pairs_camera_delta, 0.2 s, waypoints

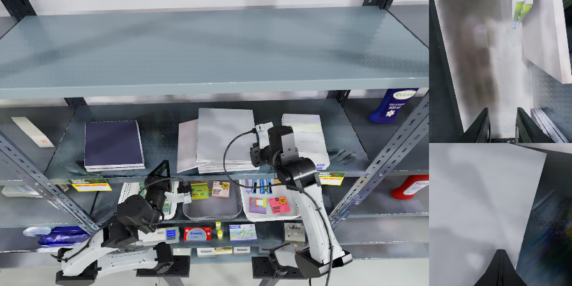R 138 10 838, -30 -26 92, 93 -29 22, 0. L -149 72 759, 17 -80 58, -8 57 82, 24. Camera 1093, -2 -64 -77

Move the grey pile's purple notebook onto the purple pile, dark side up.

R: position x=+0 y=+0 z=+0 grip=+1 | L: position x=+35 y=+31 z=+6 rotation rx=-1.7 ry=+11.3 rz=+4.4 grip=+5
